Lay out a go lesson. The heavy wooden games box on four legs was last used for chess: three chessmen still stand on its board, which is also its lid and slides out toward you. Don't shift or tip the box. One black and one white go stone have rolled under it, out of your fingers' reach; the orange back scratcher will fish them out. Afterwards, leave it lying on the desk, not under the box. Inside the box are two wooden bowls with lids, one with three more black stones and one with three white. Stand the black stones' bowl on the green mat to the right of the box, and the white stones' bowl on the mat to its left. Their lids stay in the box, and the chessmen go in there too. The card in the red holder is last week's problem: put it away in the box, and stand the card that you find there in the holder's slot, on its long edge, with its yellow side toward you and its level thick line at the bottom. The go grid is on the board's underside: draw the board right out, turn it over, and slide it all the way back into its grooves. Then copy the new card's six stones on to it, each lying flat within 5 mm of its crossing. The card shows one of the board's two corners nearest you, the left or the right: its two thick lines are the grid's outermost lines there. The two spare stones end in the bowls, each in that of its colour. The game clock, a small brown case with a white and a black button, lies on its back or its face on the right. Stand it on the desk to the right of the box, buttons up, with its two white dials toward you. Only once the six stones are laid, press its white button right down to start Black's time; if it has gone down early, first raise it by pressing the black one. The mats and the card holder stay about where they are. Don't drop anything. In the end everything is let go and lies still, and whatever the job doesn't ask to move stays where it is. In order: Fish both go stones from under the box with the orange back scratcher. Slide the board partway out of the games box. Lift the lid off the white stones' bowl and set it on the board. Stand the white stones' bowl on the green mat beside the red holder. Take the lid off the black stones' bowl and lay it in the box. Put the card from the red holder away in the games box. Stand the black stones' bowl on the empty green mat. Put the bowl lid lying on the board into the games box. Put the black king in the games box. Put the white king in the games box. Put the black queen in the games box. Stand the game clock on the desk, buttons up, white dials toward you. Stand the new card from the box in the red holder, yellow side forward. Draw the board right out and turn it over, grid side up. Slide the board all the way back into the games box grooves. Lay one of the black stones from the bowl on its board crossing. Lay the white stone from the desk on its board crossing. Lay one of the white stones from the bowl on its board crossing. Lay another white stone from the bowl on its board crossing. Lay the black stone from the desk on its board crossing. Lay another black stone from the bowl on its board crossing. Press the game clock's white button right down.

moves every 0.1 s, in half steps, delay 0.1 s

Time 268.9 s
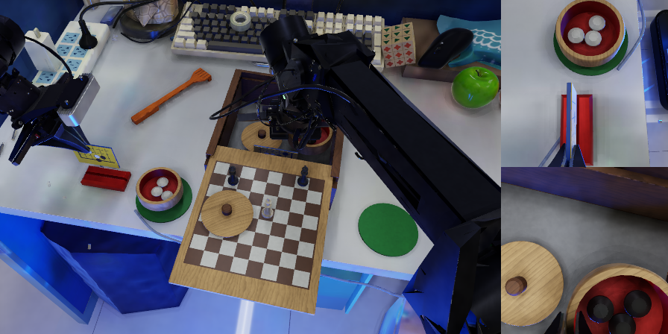C554 R513633367498590543600501503007 L434632354556582489481500402003

R500412498513500504494
R501410496517500506494
R502442498512500502494
R499468504508500501494
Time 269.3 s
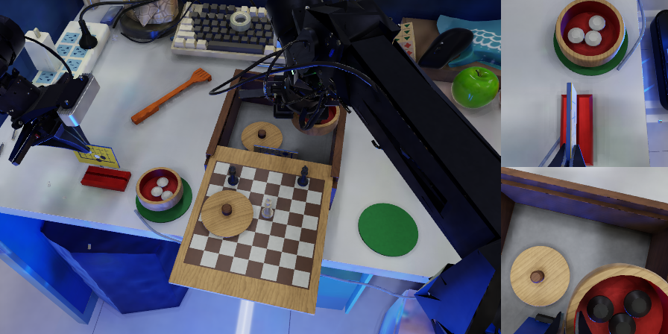C554 R514618366496587550600503503007 L434632354556582489481500402003

R501492504
hold
hold
hold
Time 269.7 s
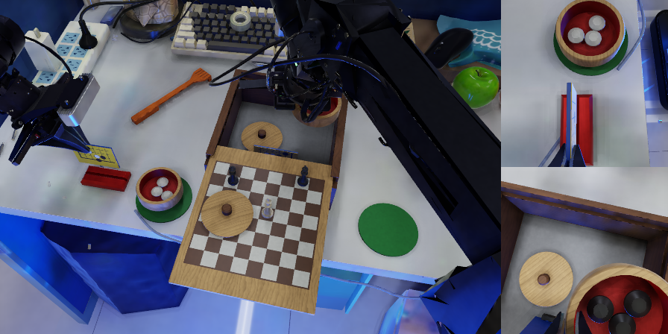C554 R513617366496586551600504503007 L434632354556582489481500402003

hold
hold
hold
hold
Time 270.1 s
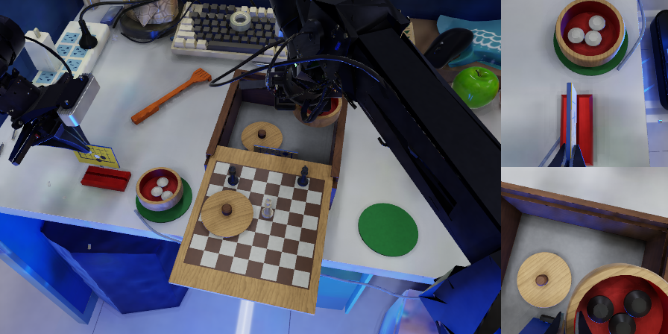C554 R514617367496586551600503502007 L434632354556582489481500402003

hold
R517494478500494500494
R535486455500490500494
R533472457504488503494
R534462465509486505494
R536476453504482503494
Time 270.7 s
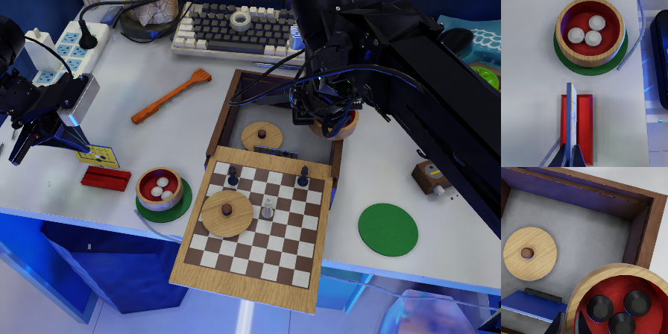C554 R520616359495587549600502508007 L434632354556582489481500402003

R531484456502484502494
R531492458504484503494
R534504451504482503494
R529508456502482502494
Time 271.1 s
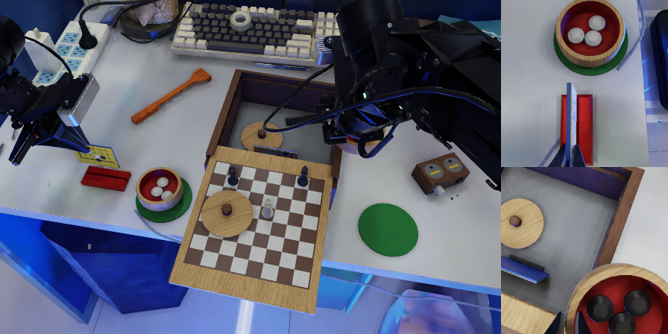C554 R528616347489587548598502518007 L434632354556582489481500402003

R527516462504484501494
R527530460504482503494
R522532465502482504494
R522534471504484503494
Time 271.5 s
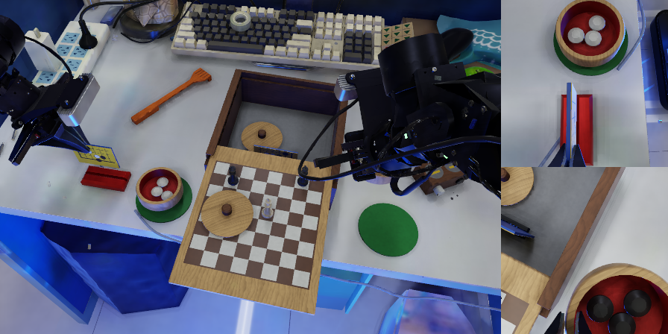C554 R535621340486587547597502526007 L434632354556582489481500402003

R520540469504482503494
R518538471502484504494
R518538471504484503494
R520542469504484503494
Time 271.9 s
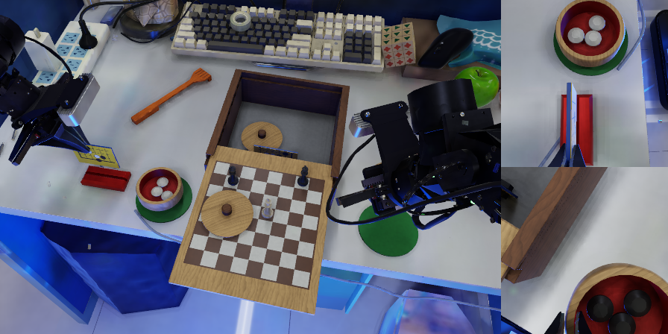C554 R541630333481587545594502535007 L434632354556582489481500402003

R518540471504484503494
R512546480504486503494
R506556485504488503494
R501538492502492504494
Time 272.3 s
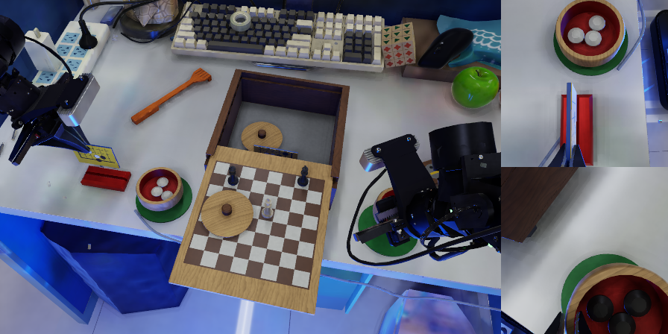C554 R545639328478587545591502541007 L434632354556582489481500402003

R496524499502496504494
R492514503502496504494
R492516501
R492514499
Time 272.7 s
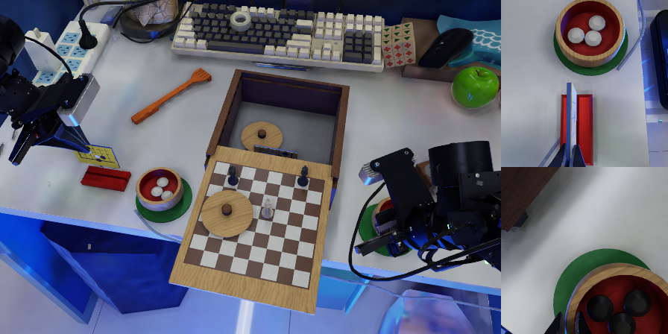C554 R545644327478587545590501543007 L434632354556582489481500402003

R492506499
R492504497
R492504497
R494504497
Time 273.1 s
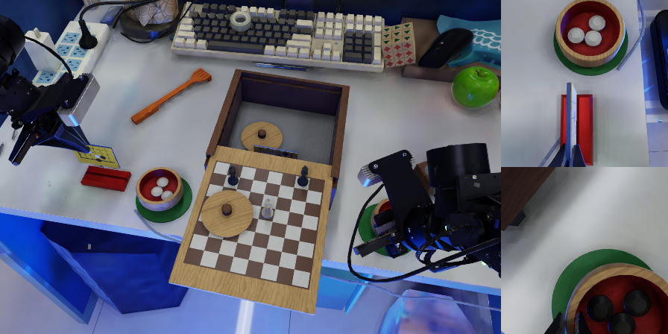C554 R545644328478587545590501543007 L434632354556582489481500402003

R494502497501498504514
R491504495501498504512
R493502495499498504509
hold
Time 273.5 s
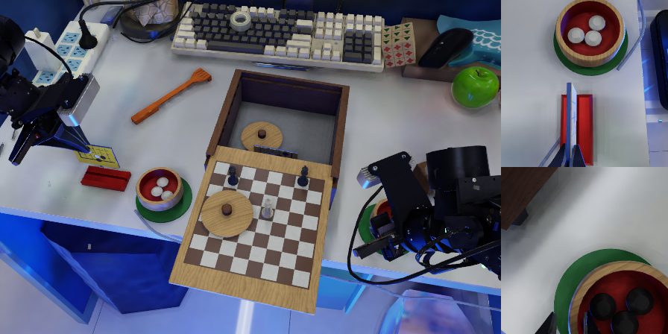C554 R545645327477586545590502543017 L434632354556582489481500402003

hold
hold
R500488498
R500476498
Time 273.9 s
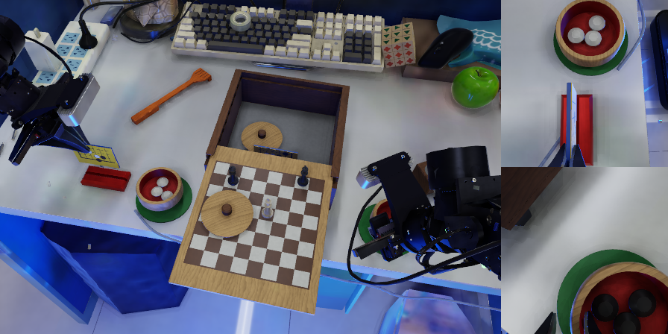C554 R544645327476586545590503544017 L434632354556582489481500402003

R484444498
R467418498
R441412494498500498500
R426422487493500495500
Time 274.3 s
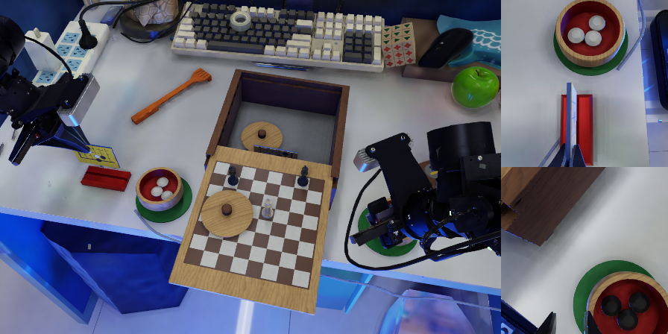C554 R538631328475586545589502545017 L434632354556582489481500402003

R417430482491500495510
R417430484493500495510
R426450487493502495506
R432472489493502495500
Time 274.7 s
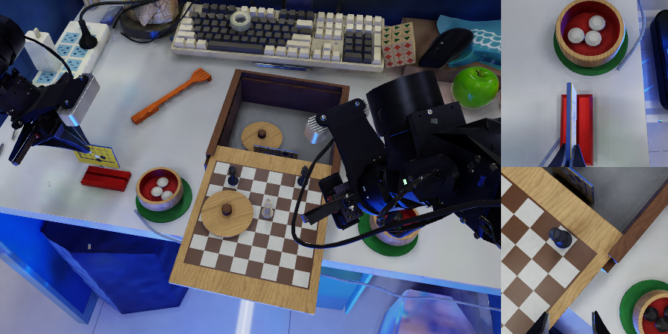C554 R523618326475587542588502548026 L434632354556582489481500402003

R438482490493504493500
R465488494497504494500
R461496495
R447504497497504494500
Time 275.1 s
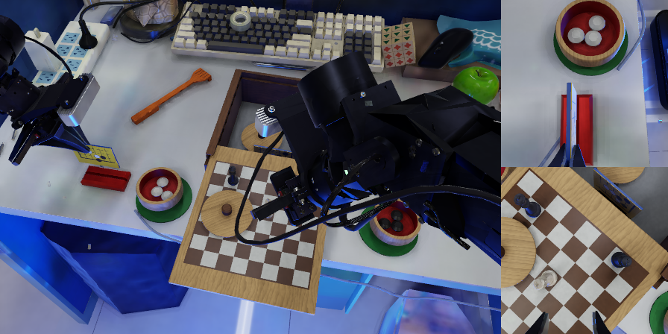C554 R511614324476589540587502549027 L434632354556582489481500402003

R433504497
R455502496498502496500
R470502500
R472504502499504496500
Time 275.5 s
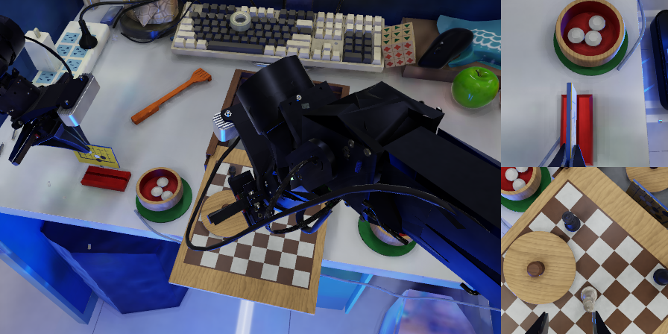C554 R500615323477590538587501550027 L434632354556582489481500402003

R470506500
R475506497
R484502500
R486502502500502498500
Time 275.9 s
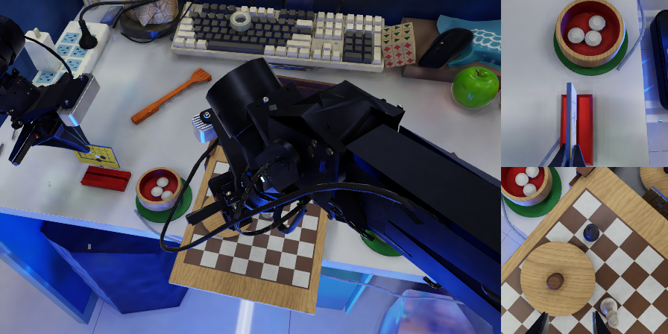C554 R494616323478590537587501549027 L434632354556582489481500402003

R488502502
R488502502
R488502500
R488502502
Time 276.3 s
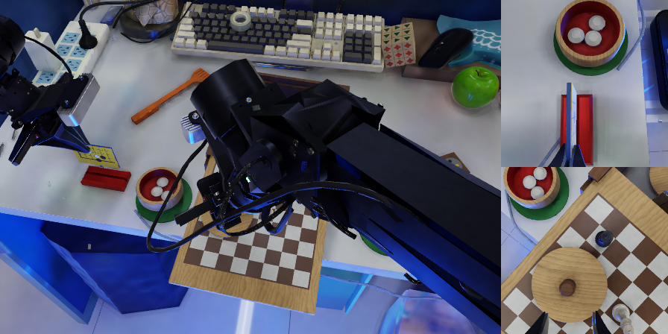C554 R491616323477590536587502550027 L434632354556582489481500402003

R494502503
hold
R504500503
R504500503
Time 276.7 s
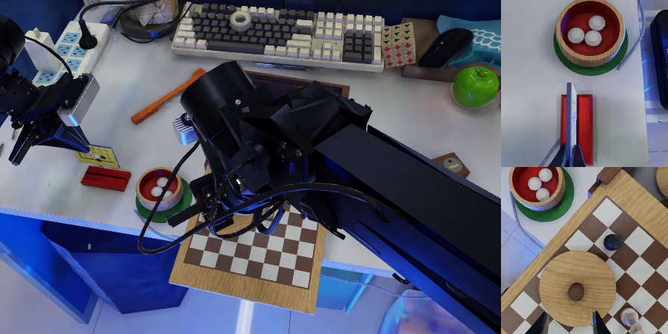C554 R490617323478590536587501550027 L434632354556582489481500402003

hold
hold
hold
hold
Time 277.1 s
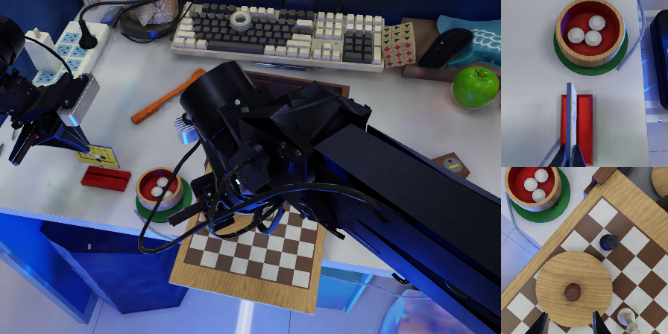C554 R490617323479590537587500549027 L434632354556582489481500402003

R497526506
R494554513
R492554513
R493534511
R495512509
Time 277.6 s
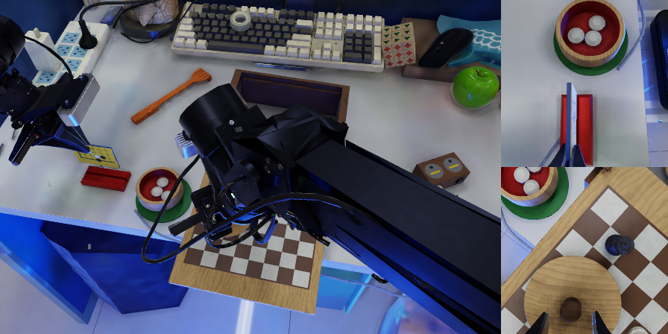C554 R489625324479591536587500549027 L434632354556582489481500402003

R499510506
R501506504
R501504504
hold
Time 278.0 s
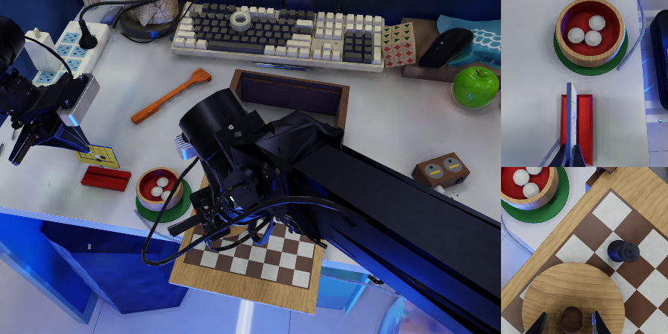C554 R489626325479591537587500549027 L434632354556582489481500402003

hold
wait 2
R500500500500498500473
R500500500500498498473
R500500500500498498486
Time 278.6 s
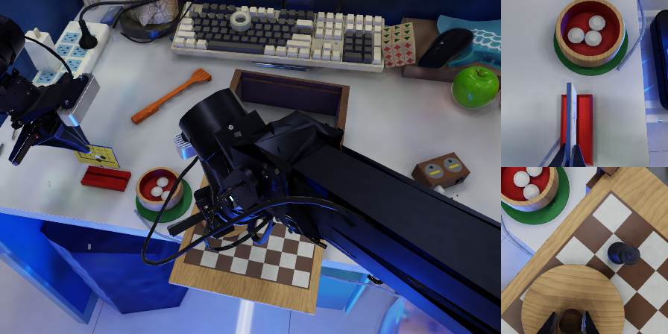C554 R488626325479590537587500549013 L434632354556582489481500402003

R500502500500500500488
R500502498500500500488
R500500500500500500488
R500488500
R500478498
R502444498
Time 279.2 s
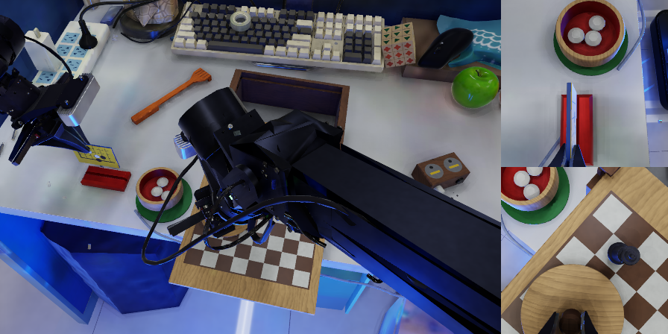C554 R488625325479591537587500549013 L434632354556582489481500402003

R502416498
R504438498
R505476495
R505498493
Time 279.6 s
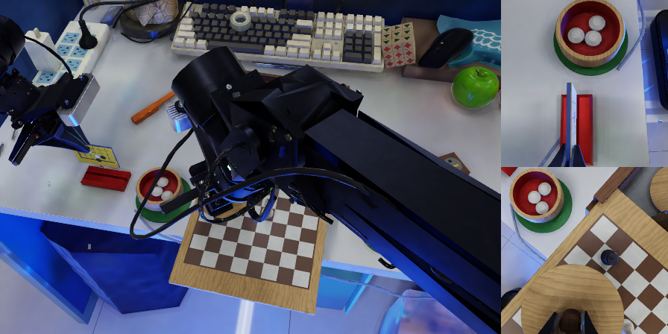C554 R488615325479590537587500549013 L434632354556582489481500402003

R502496498
R500496500
R500496500
R500496500
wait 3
R519486522500514500490
R536474544498528500490
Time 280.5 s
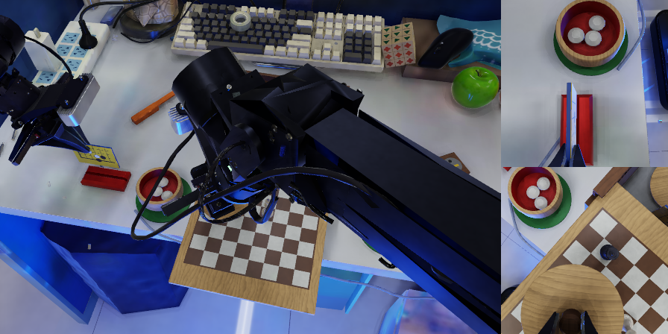C554 R489614325479591537587500549013 L434632354556582489481500402003

R536478542498528500490
R542496543496526499490
R543504549496526499490
R543506553498526498490
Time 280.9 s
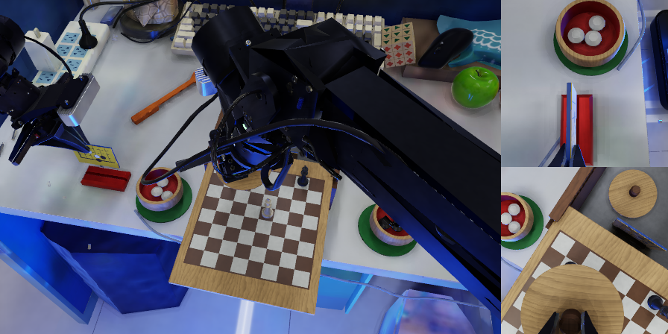C554 R496610336485590540595501532013 L434632354556582489481500402003

R550506556498528498490
R548504556498528498490
R545506553498526500490
R549506552500526500490
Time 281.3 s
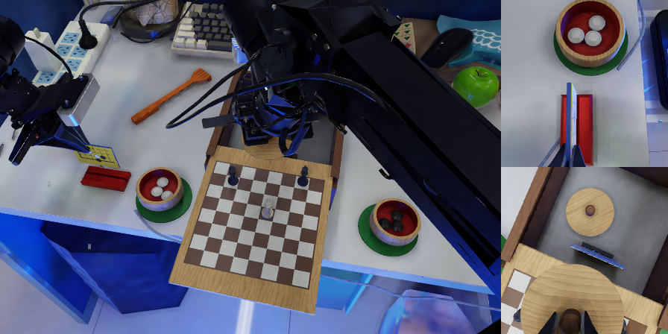C554 R504610346492590542598500518013 L434632354556582489481500402003

R550504556504528503490
R545504553506526503490
R543512555509528505490
R544520557511532507490
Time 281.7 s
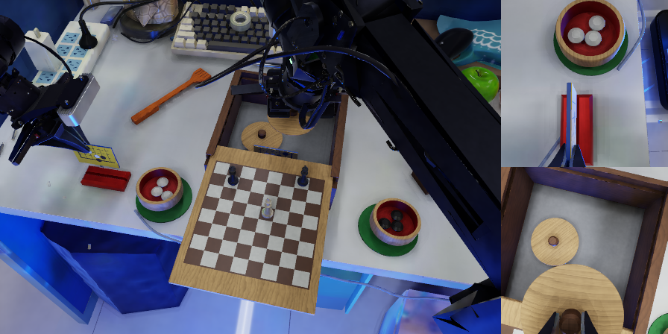C554 R514610357499589546600502499013 L434632354556582489481500402003

R532516546511526505490
R525534539506528503490
R523554537502534504490
R516550528501528504490
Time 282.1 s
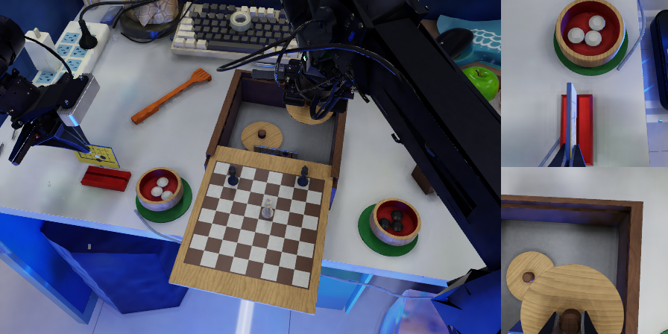C554 R519615364504587549599504483013 L434632354556582489481500402003

R508554515498526502490
R505560509496526501490
R503568506494526499490
R502576502490520497490
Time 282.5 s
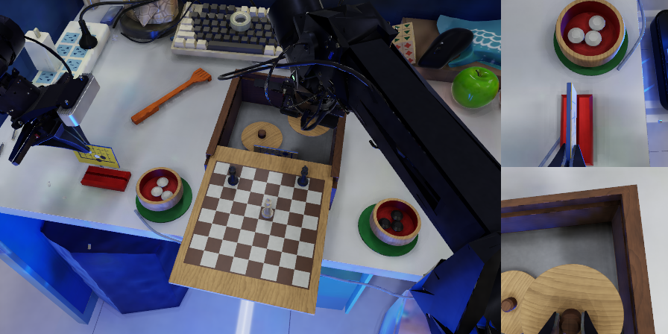C554 R521626367511588546595504468013 L434632354556582489481500402003

R502576500489514495490
R502550498494508497490
R502530498
R500518502500502498490
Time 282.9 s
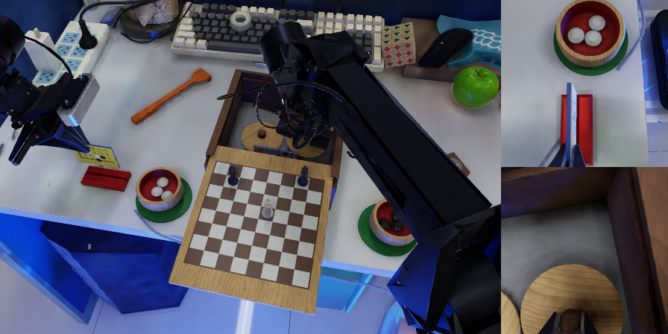C554 R521639367516591539592500461013 L434632354556582489481500402003

R499512504
R500512502
R500510502
R500504502
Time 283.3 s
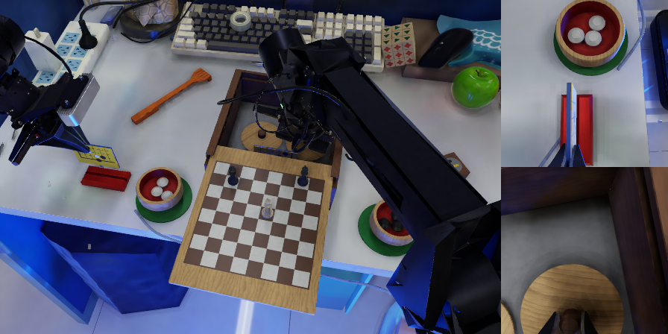C554 R521641367517591539592500461013 L434632354556582489481500402003

hold
hold
R500502500500500500514
R500502500500500500512
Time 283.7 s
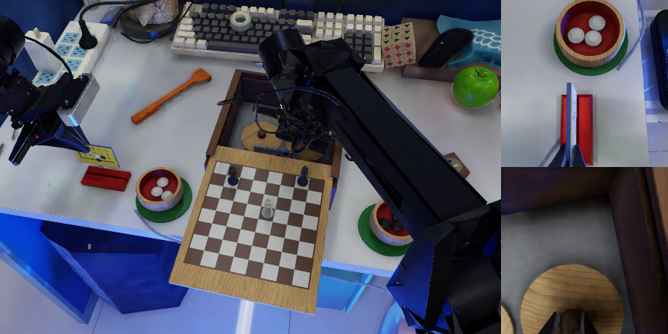C554 R521641367517591539592500461014 L434632354556582489481500402003

R500502500500500500509
hold
hold
hold
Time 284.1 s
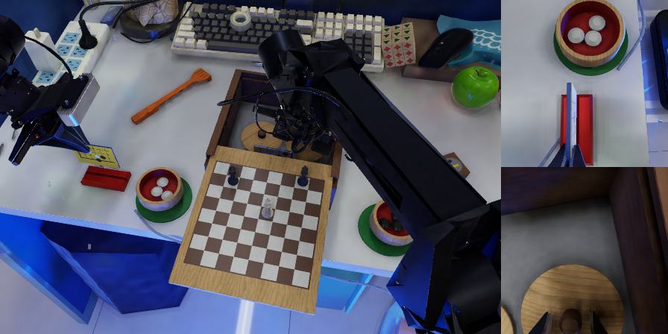C554 R521641367517591539592500461024 L434632354556582489481500402003

R500488500
R500474500
R501450490504500499500
R501438478506500497500
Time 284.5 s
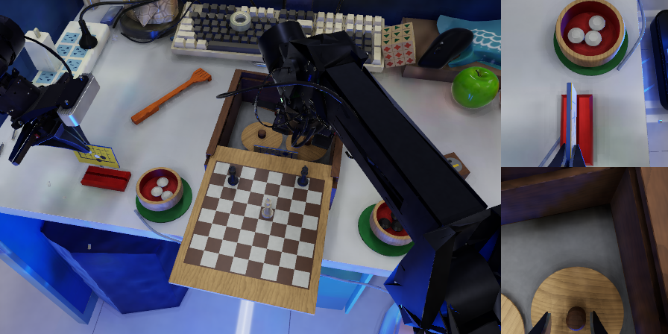C554 R521637367516590540592501461024 L434632354556582489481500402003

R493418463511500494500
R490404453515500494500
R486408441517500494500
R488416437519500493500
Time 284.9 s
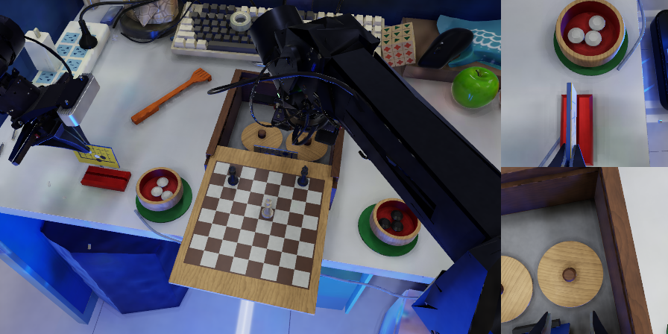C554 R520621357520587546592499462024 L434632354556582489481500402003

R490438435521500493500
R488458439519500493500
R489472449518502496500
R494482472512502496500
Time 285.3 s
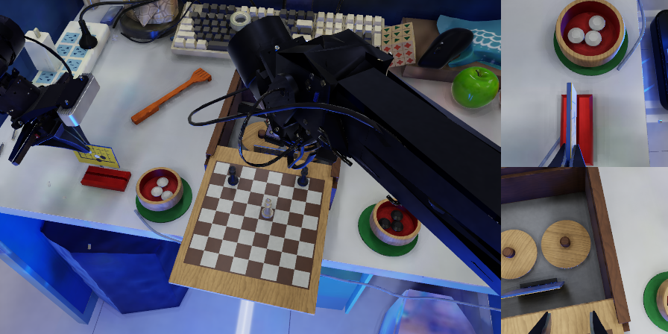C554 R517613345523580555593499463024 L434632354556582489481500402003

R497492478510502499500
R497502474508502497500
R499502474508502497500
R493498479508500499500
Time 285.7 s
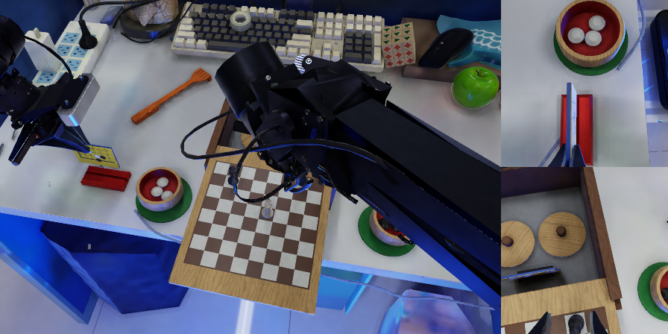C554 R517613340525578558593499462024 L434632354556582489481500402003

R498498482506500499500
R498496486
R498498488506502499500
R498498488
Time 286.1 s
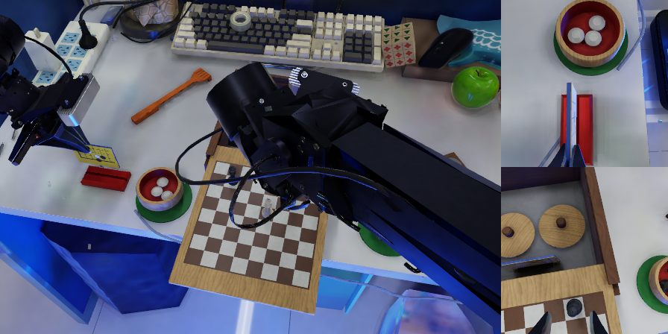C554 R516614336525576560593499463024 L434632354556582489481500402003

R498498486
R499496490
R499496496
R502496500
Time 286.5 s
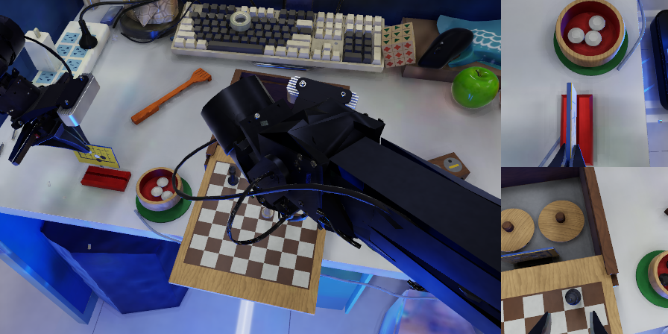C554 R515614334525575561593500462024 L434632354556582489481500402003

R502496500
R502496500
R502496500
hold
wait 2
